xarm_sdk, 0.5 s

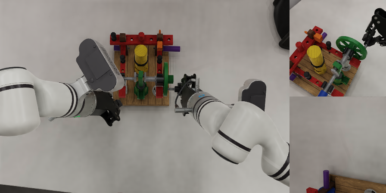R 384 -49 127, 47 22 -86, -87 -7 -50, 13. L 320 93 182, 24 -35 -90, -82 -57 1, 0. Camera 105 10 1018, 27 3 -96, 10 -99 0
right.set_servo_cartesian([384.4, -48.7, 127.0, -149.9, 8.7, -80.1])
right.set_gripper_position(182)
left.set_servo_cartesian([319.5, 92.6, 181.7, 179.7, -25.3, -55.1])
left.set_gripper_position(0)

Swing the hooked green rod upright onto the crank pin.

right.set_servo_cartesian([430.5, -44.8, 141.3, -149.6, 8.5, -79.9])
right.set_gripper_position(0)
left.set_servo_cartesian([319.8, 92.4, 181.8, 179.6, -25.2, -55.0])
